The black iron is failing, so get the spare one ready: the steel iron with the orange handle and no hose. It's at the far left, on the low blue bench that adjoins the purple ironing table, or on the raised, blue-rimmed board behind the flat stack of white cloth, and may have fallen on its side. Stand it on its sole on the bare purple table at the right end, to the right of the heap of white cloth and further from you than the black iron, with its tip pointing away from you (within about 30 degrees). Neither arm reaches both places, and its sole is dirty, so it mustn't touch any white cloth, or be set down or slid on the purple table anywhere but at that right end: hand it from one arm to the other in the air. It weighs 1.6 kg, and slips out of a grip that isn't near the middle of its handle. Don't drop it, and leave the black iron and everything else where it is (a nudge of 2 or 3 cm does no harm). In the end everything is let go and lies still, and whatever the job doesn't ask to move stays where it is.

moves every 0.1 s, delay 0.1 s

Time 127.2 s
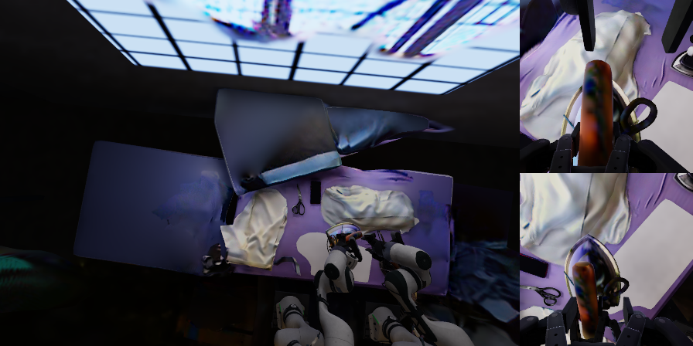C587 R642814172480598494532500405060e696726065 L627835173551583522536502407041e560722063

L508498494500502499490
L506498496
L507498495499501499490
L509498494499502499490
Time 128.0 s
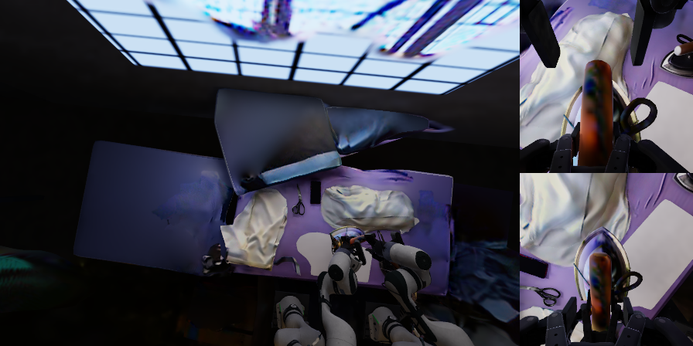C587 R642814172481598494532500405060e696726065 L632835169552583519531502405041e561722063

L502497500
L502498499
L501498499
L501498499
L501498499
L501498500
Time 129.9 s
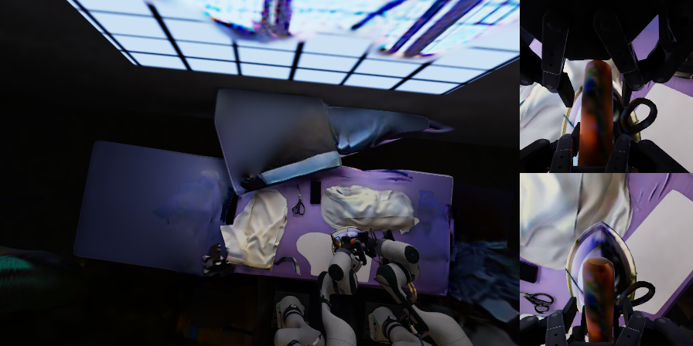C587 R639829171479597491532498405060e696729069 L633834168553583518530501405041e561722063

R498510500
R499506501
R499506501
R498507501
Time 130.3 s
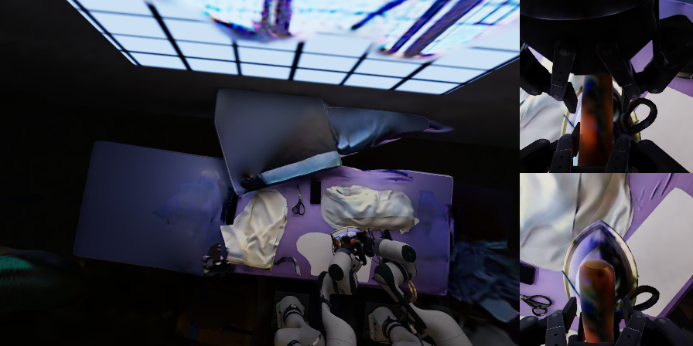C587 R639833171479597491531498405060e696729070 L633834168553583518530501405041e561722063

R497509501
R498507501
R499503501
hold
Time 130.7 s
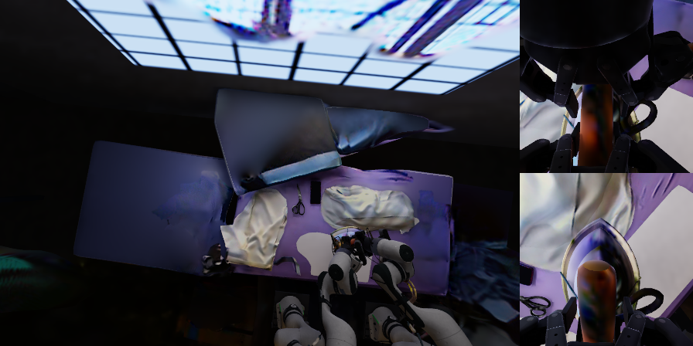C587 R638835170479597491532498405060e696730071 L633834168553583518530501405041e561722063

hold
hold
hold
hold
R500499501
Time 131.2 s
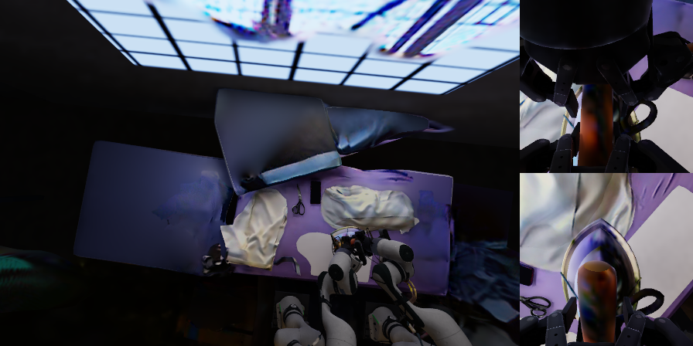C587 R638835171479597491531498405060e696730071 L633834168553583518530501405041e561722063

R500498502
R500498501
hold
hold
hold
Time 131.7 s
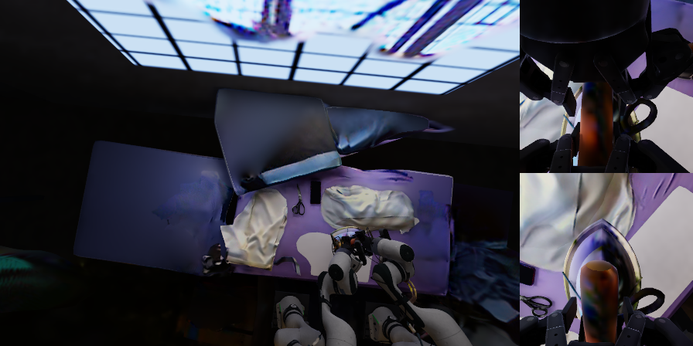C587 R638835171479597492531499405060e696730071 L633834168553583518530501405041e561722063

R500500500499500500460
R500500500499500500460
R500499500500500500460
R500499500500500500460
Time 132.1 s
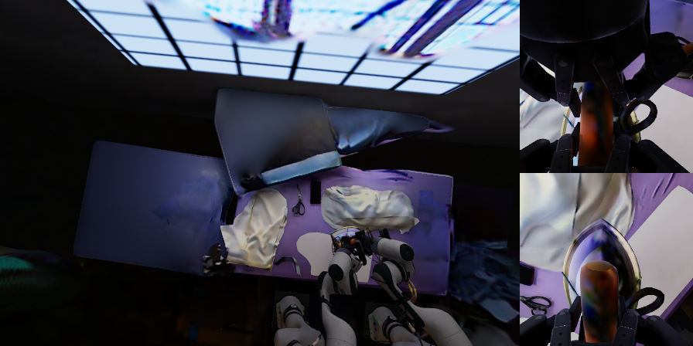C587 R638835171479597491531498405048e696730072 L633834168553583518530501405041e561722063

R500500501501500500460
R500500500501499500460 L501500499
R501499501502499496460 L501500499501500496490
R501499501503499493490 L502501499503500492490
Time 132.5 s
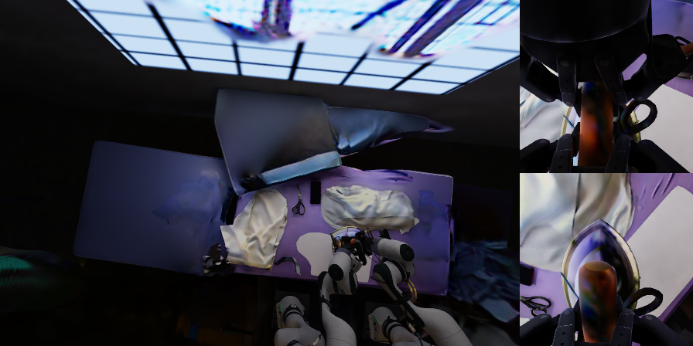C587 R638834171480598491532498405041e696730072 L633834169554582518530501405041e561722063

R500499501503500491490 L501501500504500491490
R500498501503500491490 L501501500503500492490
R501497501503500491490 L502500500503500491490
R502497501503500491490 L503500500503500491490
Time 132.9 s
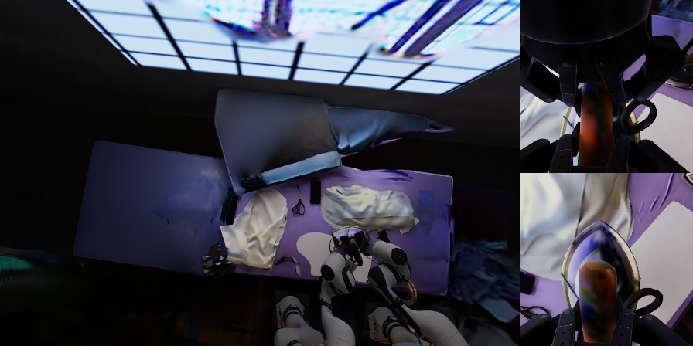C587 R639834171492600496532498405041e694729071 L633834169563574522531501405041e560722063

R501498501503500491490 L503501500504500491490
R501498501503501491490 L502501500504500491490
R500497500503501491490 L502501500503500491490
R500498500502501492490 L502502499503500491490
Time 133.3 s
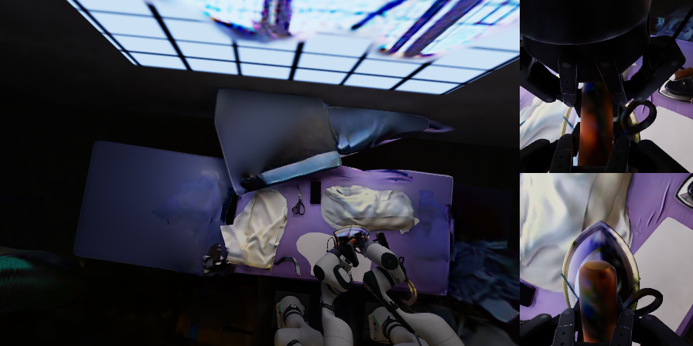C587 R639833171505600501532499405041e692729070 L634834169572564526532502405041e560722064

R500498501501500495490 L501501500502500495490
hold
hold
L500502499
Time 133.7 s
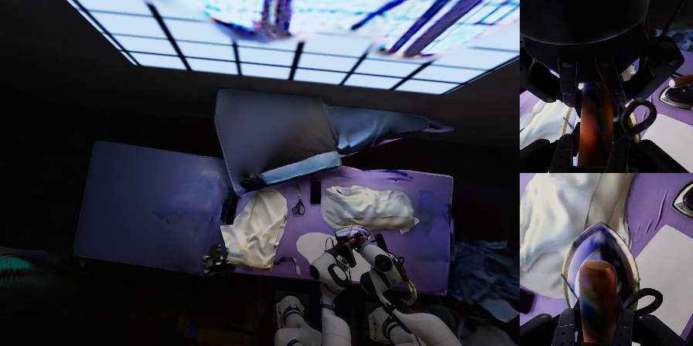C587 R640833172511599502532499405041e691730070 L634834169576559527532502405041e559722065

L500502498
L500502499
hold
R498499500
